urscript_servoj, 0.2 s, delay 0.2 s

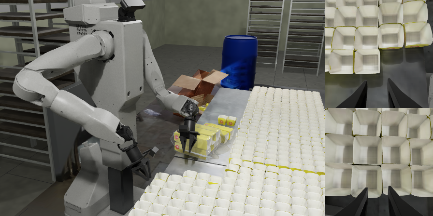R joints -24 -81 60 109 -83 -23 -21, 500 -433 117, 57 3 -82, 19 -98 9, 25. L joints 25 5 -42 -87 -31 47 62, 558 -177 147, 17 -56 -81, -98 -18 -8, 25. Torso joints -240. Base. Camera 1169 -1452 880, -48 81 -34, 86 51 0
servoj([-0.4161, -1.4211, 1.0498, 1.8966, -1.4468, -0.4060, -0.3748]) # right
rq_move(183) # right
servoj([0.4412, 0.0914, -0.7328, -1.5128, -0.5377, 0.8170, 1.0894]) # left
rq_move(183) # left
set_torso([-0.240])
set_base([0.000, 0.000, 0.0000])

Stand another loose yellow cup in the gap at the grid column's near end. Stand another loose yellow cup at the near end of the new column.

rq_move(178) # right
servoj([0.4453, 0.1064, -0.7128, -1.5521, -0.5608, 0.8312, 1.1172]) # left
rq_move(178) # left
set_base([0.000, 0.000, 0.0003])
